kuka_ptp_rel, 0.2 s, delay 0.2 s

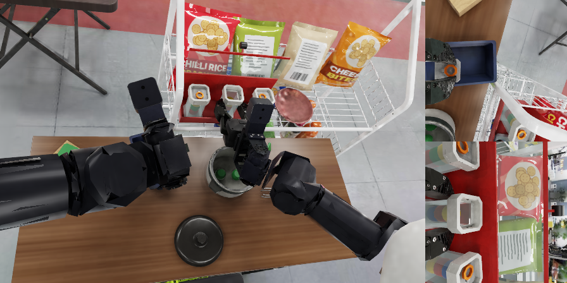R joints -25 -21 50 -90 -49 13 -52, 601 -90 80, 91 -7 -40, -7 -100 1, 40. L joints -82 53 -107 -126 140 -9 63, 433 112 114, 39 -11 -91, 19 -96 20, 20. Camera 157 204 747, 42 -29 -86, -15 -96 25

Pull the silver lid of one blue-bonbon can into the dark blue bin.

R: PTP_REL {A1 -0.04, A2 0.11, A3 -0.01, A4 0.03, A5 -0.29, A6 0.30, A7 -0.06}
R: GRIP(56.0)
L: PTP_REL {A1 0.00, A2 0.03, A3 -0.03, A4 -0.04, A5 -0.06, A6 -0.04, A7 -0.05}
L: GRIP(31.5)
